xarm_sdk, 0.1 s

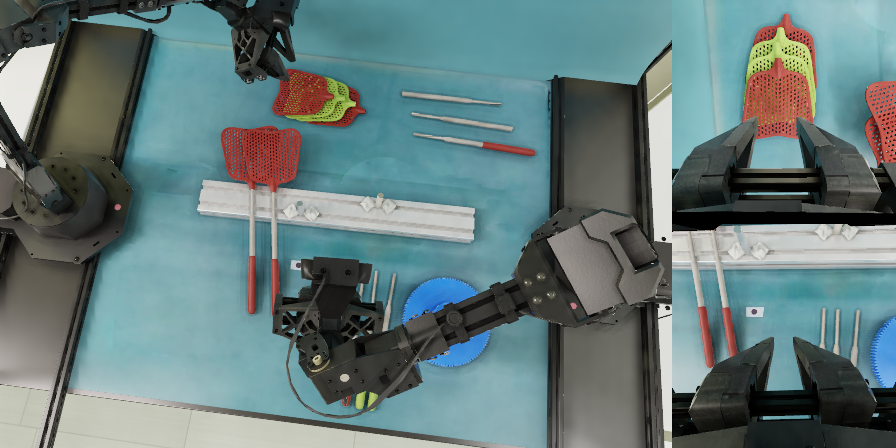R -116 -12 126, 61 8 -79, 5 -100 -6, 19. L 292 109 93, -7 -56 -83, -100 8 2, 35. Camera -239 -27 897, 29 2 -96, 11 -99 1
right.set_servo_cartesian([-116.0, -11.5, 125.6, -175.8, -37.9, 0.3])
right.set_gripper_position(264)
left.set_servo_cartesian([291.8, 109.4, 93.4, 178.3, -34.2, -93.7])
left.set_gripper_position(478)

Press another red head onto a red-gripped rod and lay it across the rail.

right.set_servo_cartesian([-137.3, -40.5, 121.8, -176.4, -36.4, -1.0])
right.set_gripper_position(251)
left.set_servo_cartesian([291.8, 109.4, 93.4, 178.4, -34.2, -93.8])
left.set_gripper_position(484)
